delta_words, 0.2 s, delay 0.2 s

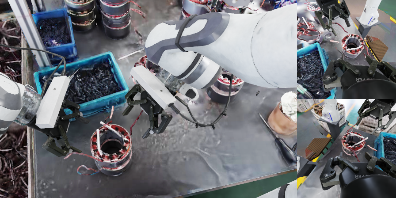R -13 730 356, -53 72 -44, -64 -1 77, 88. L -152 730 318, 66 74 -8, -12 0 -99, 88. Camera 884, 4 85 52, 100 -4 0

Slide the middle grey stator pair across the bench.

R left 8 up 1 away 4 cw 1 L right 7 up 1 away 8 ccw 1
